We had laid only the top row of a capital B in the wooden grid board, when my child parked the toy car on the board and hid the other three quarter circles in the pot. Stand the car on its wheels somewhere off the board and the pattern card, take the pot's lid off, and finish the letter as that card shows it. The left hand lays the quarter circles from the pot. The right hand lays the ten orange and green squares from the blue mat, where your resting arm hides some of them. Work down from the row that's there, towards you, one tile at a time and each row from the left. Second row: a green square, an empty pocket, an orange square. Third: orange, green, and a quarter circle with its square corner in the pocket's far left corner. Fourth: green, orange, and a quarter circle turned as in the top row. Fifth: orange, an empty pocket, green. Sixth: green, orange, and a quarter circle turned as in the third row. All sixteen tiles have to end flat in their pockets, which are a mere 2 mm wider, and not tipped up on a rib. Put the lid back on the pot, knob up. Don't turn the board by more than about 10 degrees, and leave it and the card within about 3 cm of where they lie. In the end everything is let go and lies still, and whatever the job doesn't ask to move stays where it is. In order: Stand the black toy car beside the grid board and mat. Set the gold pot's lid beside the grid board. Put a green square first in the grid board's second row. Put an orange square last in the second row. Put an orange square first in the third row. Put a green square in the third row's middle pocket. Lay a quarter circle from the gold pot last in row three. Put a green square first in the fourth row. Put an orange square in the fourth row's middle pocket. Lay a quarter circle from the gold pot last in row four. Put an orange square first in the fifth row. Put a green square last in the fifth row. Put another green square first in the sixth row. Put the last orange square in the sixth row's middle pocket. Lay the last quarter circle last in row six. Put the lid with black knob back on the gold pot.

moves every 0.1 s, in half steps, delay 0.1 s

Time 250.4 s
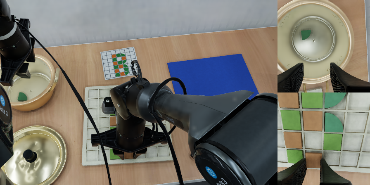C559 R493660302494599489600507506024 L431637349497599512507488599042

R497502508
R497500506
R498498504
hold
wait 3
R500498502500498500514
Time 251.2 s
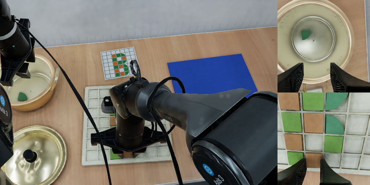C559 R493661303494599489600507506024 L431637349497599512507488599042

R500500502500498500510
hold
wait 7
R498490502504500502500
R495480505507500507500
R496464503507500507500
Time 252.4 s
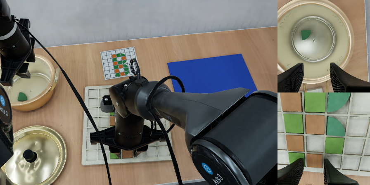C559 R492660303493599490599508507034 L431637349497599512507488599042

R498450502505500505500
R517438506504500500500
R537430512502500498500
R541442513
R556462521503496494500
